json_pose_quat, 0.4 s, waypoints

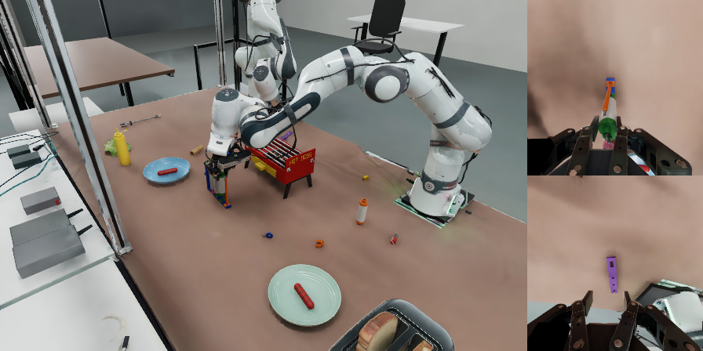R 99 -229 114, -50 -19 -85, 33 -95 2, 53. L 594 -1 124, -2 -25 -97, 100 -7 0, 28. Camera 1126 908 806, -53 -65 -55, -78 63 0
{"right": {"position": [0.099, -0.229, 0.114], "rotation": [0.055, 0.948, 0.156, -0.272], "gripper": 0.053}, "left": {"position": [0.594, -0.001, 0.124], "rotation": [0.086, 0.725, 0.676, -0.095], "gripper": 0.028}}

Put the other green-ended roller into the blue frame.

{"right": {"position": [0.094, -0.233, 0.109], "rotation": [0.050, 0.948, 0.183, -0.257], "gripper": 0.052}, "left": {"position": [0.594, -0.002, 0.125], "rotation": [0.087, 0.723, 0.679, -0.100], "gripper": 0.000}}
